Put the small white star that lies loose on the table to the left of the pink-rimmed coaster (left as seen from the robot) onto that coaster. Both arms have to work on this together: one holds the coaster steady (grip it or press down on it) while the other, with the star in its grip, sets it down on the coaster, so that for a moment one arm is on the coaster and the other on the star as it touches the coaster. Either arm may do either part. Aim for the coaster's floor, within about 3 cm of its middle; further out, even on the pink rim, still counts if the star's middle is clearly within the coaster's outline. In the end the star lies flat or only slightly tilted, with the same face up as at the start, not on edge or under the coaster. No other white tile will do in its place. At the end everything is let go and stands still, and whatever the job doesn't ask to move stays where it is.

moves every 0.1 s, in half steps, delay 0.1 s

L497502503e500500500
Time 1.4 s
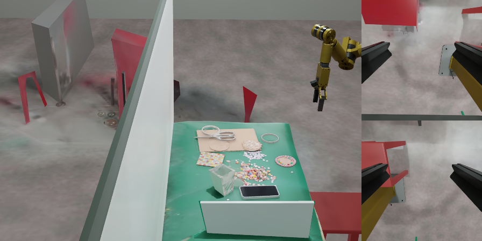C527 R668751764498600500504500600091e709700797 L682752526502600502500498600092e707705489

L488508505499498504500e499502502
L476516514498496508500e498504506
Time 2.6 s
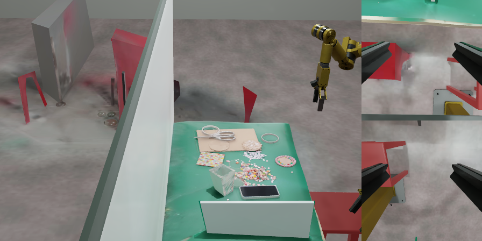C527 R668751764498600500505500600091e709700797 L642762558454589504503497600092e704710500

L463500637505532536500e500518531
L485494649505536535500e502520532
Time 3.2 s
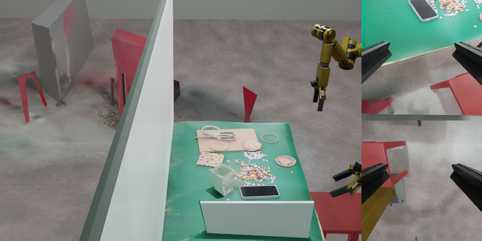C527 R668751764498600500505500600091e709700797 L637757607430563535542497591092e704715509

L580490627507538519500e506516524
L583492607507534514500e506514516
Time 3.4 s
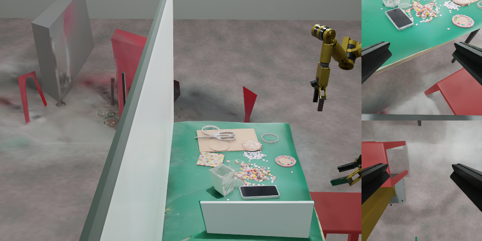C527 R668751764498600500505500600091e709700797 L645754622431556547555498583092e705717512

L576498580506528510500e507512512
L559498559504520507500e506508508
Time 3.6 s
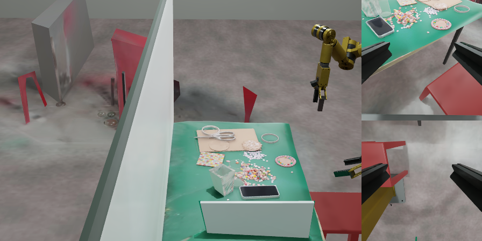C527 R668751764498600500505500600091e709700797 L653753633435551556565499576092e705718514

L535504530501512504500e503506505
L516506510e502502501
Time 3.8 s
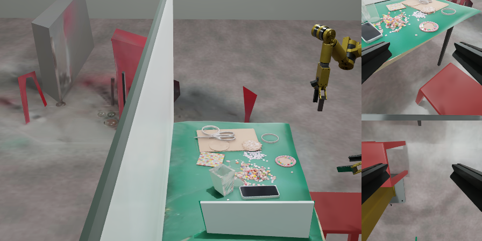C527 R668751764498600500505500600091e709700797 L658752638437548561569500572092e706719515

L503508497
L502506494
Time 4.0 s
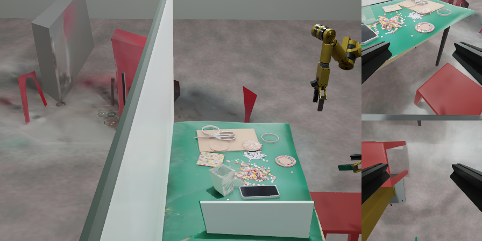C527 R668751764498600500505500600091e709700797 L659752640438548562571500571092e706719515

L503504497
L503506497
L501504496
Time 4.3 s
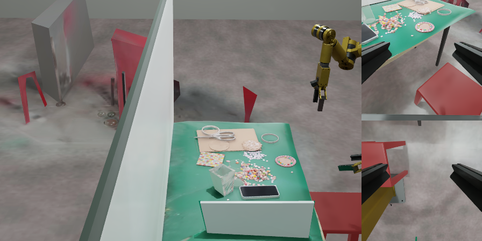C527 R668751764498600500505500600091e709700797 L659753640438548562571500571092e706719515

hold
hold
